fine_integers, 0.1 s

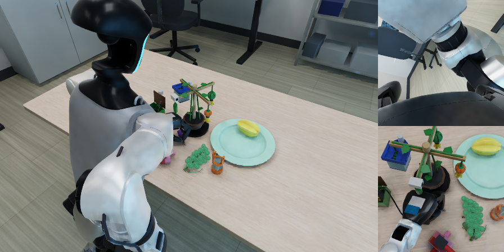R -147 -148 108, -21 91 -35, 54 -19 -82, 95, tips -40 25 131, -44 135 125, -59 42 53. L 245 36 19, 2 -53 -85, 83 -46 31, 0, tips 22 82 114, 22 89 116, 54 44 49. Camera -220 -413 694, 55 48 -68, 66 -75 0
-14650,-14763,10795,-18022,-6939,-1831,9499,-3994,2465,13087,-4432,13525,12477,-5905,4208,5299,24501,3586,1869,23013,12443,-3295,0,2176,8173,11394,2151,8867,11636,5436,4421,4860

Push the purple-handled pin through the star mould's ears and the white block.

-14636,-14780,10804,-18035,-6941,-1816,9500,-3994,2462,13087,-4432,13524,12477,-5905,4209,5298,25095,3594,1647,23022,12225,-3521,0,2177,8167,11395,2158,8886,11645,5436,4421,4859
